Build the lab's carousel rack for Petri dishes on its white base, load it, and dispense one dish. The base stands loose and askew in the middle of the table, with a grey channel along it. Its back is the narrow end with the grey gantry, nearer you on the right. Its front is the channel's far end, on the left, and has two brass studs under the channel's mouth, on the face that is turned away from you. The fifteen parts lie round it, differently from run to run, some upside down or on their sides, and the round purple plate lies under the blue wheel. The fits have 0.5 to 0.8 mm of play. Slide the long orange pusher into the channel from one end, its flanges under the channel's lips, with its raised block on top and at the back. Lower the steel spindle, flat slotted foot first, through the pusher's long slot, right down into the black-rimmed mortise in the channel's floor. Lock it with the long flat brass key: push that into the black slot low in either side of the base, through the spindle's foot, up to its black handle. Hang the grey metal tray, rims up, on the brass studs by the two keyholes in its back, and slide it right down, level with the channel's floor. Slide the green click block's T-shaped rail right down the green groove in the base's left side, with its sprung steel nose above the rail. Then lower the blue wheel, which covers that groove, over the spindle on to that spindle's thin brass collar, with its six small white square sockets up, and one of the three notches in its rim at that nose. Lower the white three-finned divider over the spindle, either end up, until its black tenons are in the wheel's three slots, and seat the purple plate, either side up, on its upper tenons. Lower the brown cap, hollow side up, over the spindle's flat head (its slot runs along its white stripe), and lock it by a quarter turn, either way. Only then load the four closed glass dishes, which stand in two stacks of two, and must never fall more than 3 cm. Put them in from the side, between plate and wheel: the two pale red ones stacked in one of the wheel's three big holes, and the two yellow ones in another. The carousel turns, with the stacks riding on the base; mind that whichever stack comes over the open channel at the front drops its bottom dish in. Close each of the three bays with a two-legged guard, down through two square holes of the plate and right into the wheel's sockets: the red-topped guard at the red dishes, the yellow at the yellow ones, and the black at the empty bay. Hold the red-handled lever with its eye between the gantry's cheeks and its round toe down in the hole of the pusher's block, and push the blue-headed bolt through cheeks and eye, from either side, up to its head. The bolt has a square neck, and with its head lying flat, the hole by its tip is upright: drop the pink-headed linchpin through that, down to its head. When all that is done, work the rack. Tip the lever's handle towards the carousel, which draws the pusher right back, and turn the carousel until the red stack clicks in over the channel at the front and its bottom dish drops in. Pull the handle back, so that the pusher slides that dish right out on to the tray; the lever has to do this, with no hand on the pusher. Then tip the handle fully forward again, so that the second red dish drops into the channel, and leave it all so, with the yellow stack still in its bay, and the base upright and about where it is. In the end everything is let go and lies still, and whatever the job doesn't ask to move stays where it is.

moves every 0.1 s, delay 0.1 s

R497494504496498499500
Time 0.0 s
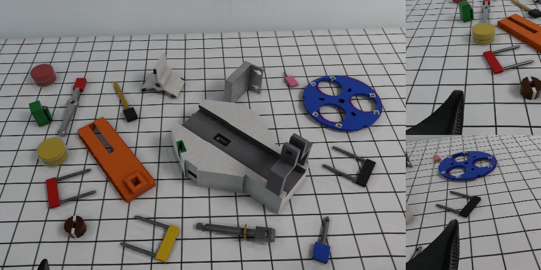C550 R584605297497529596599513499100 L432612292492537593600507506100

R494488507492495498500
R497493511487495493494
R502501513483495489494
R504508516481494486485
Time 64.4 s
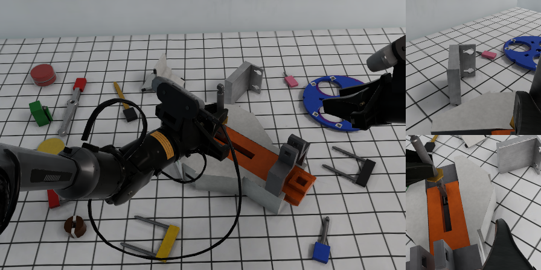C550 R546598352435553555572520566041 L504613359564525573575500434012

L500495500499501501500
L499493501
L499491502
L499491502
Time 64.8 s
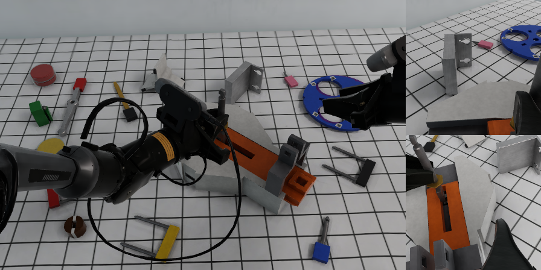C550 R546598352435553555572520566041 L504614358565527571574500433012

L499492502
L499494502
L499496501
L499498501
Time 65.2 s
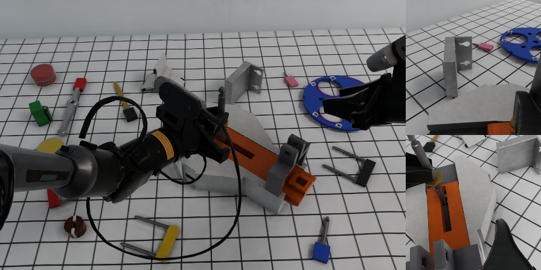C550 R546598352435553555572520566041 L504613358565527571574500433012

L499498502
L500499502
L502499502
L503499500
L503499499
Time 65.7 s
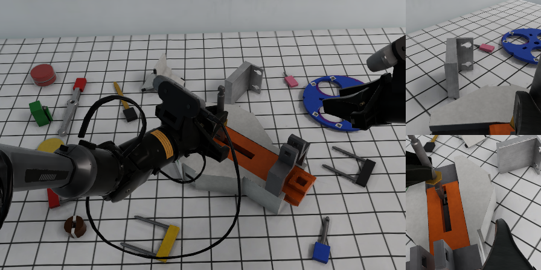C550 R546598352435553555572520566041 L504613358565526572574500433012

L500500499
L498501499
L498501501
L499502502
L502502501
L504502500
L503501498
L501501497
L499502499
L497502500
L499503500
L502504499
L502507498
L502510499
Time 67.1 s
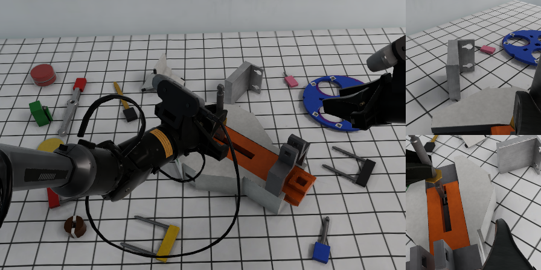C550 R546598352435553555572520566041 L504612359565526572574500433012

L501509499
L500508499
L500506499
L501505499
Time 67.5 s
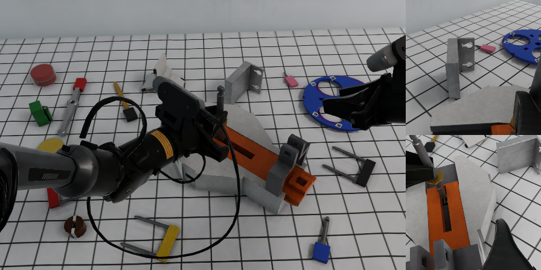C550 R546598352435553555572520566041 L504613359565526572574500433012

L500506499
L500506499
L500505499
L500503498
L500502499
